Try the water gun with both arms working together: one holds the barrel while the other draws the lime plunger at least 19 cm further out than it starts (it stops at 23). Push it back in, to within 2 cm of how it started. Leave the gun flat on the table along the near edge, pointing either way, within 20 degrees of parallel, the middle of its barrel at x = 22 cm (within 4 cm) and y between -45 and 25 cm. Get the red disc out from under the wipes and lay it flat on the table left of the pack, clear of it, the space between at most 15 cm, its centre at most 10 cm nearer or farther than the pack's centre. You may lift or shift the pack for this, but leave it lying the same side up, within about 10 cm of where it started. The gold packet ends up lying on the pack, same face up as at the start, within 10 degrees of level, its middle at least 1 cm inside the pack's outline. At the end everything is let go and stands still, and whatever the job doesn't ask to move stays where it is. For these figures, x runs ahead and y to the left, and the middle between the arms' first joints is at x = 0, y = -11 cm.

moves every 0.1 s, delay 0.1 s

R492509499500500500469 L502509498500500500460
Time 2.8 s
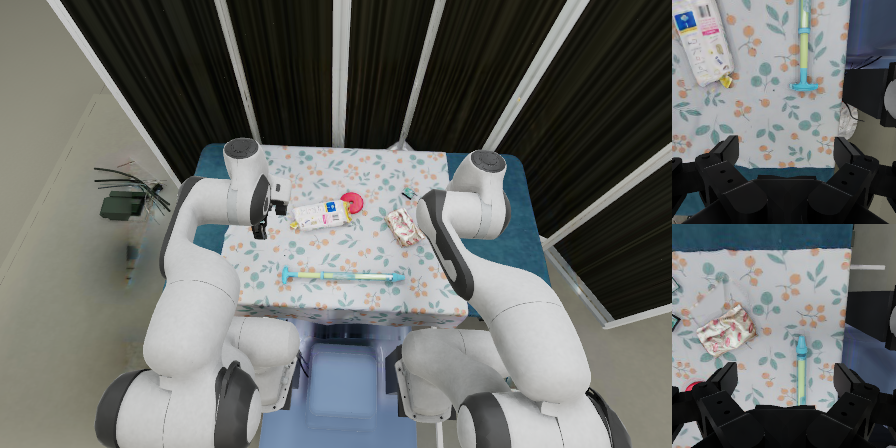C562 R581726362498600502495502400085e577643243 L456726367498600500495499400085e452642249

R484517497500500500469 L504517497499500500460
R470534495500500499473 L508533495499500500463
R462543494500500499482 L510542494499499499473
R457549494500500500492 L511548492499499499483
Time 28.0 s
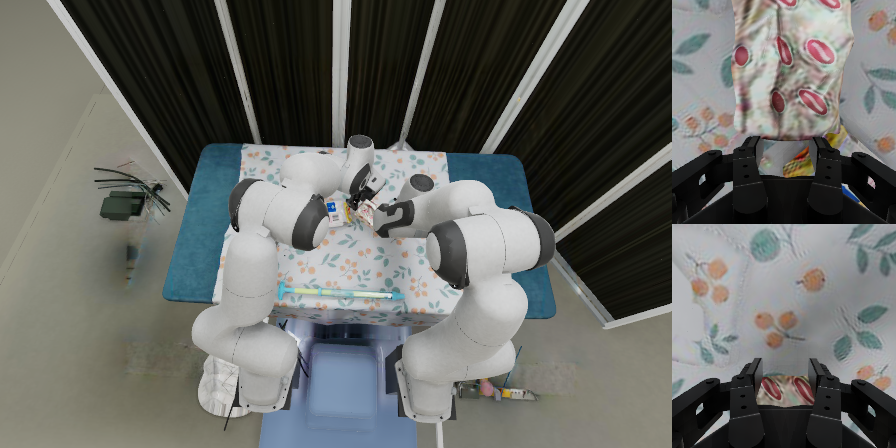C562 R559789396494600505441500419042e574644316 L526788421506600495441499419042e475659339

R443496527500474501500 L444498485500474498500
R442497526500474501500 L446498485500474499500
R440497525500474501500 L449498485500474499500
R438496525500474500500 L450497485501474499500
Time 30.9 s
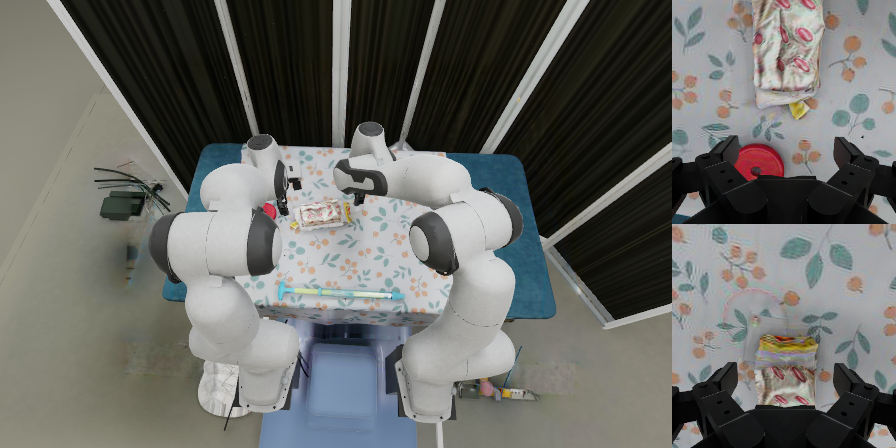C562 R523770421491600499517500401085e568650326 L462769410508600501517500401085e455639312

R502497499 L499498499
R502499500
R502499500
R502499500
R502499500
R502499500
R502499500
R502499500
R502499500
hold
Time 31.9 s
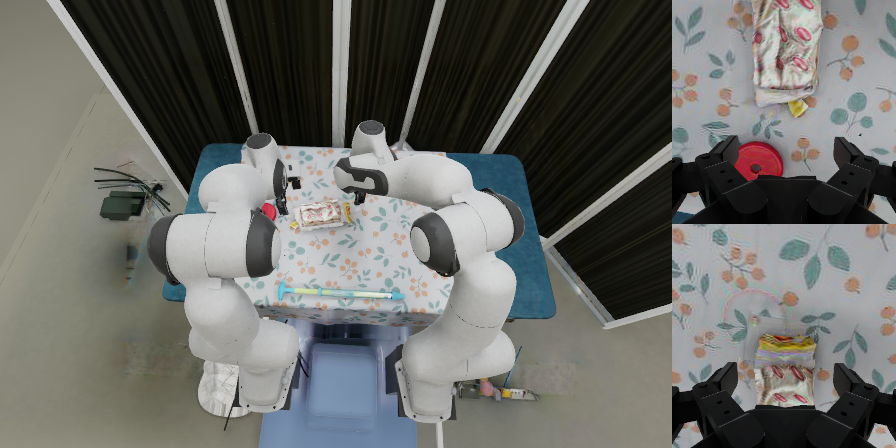C562 R524769421491600498517500401085e569650325 L461768410508600501517500402085e455639312

hold
hold
hold
hold
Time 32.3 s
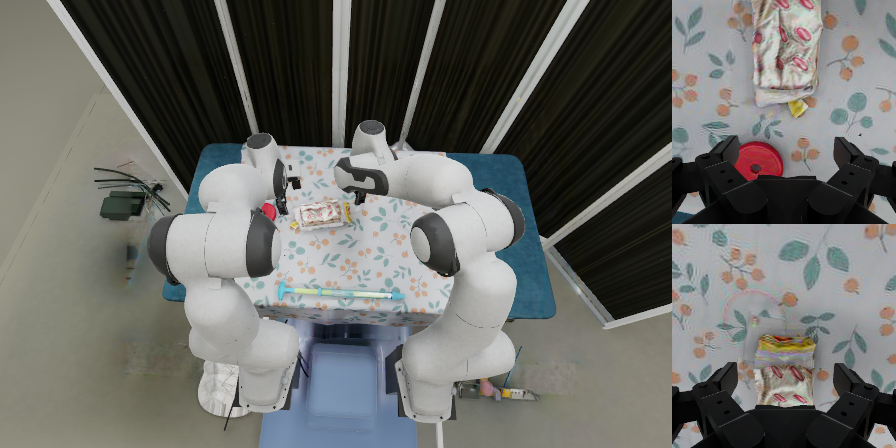C562 R524769421491600498517500401085e569650325 L461768410508600501517500402085e455639312

hold
hold
hold
hold
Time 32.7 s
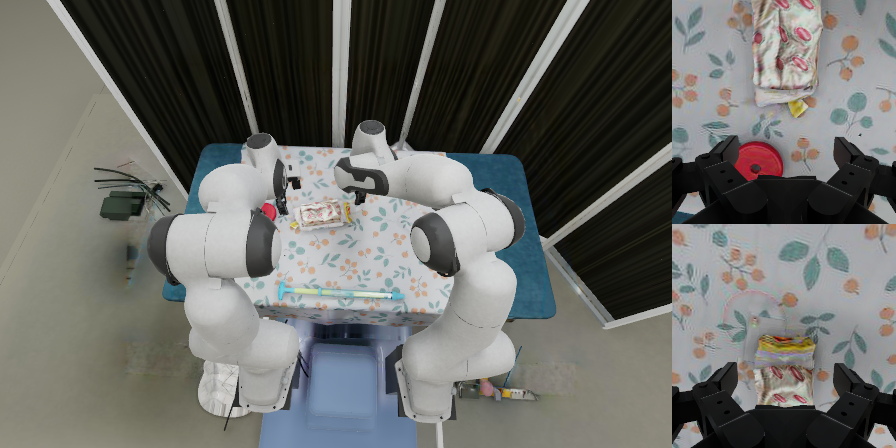C562 R524769421492600498517500401085e569650325 L461768410508600501517500402085e455639311

hold
hold
hold
hold
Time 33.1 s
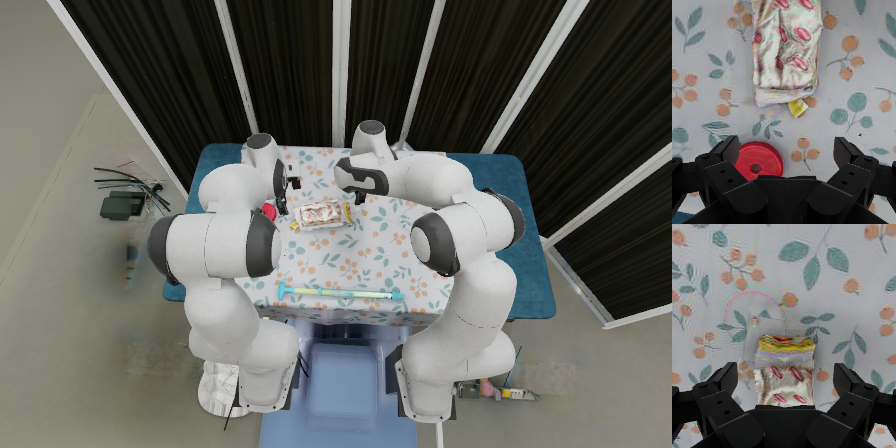C562 R524769421492600498517500401085e569650325 L461768410508600501517500402085e455639311

done
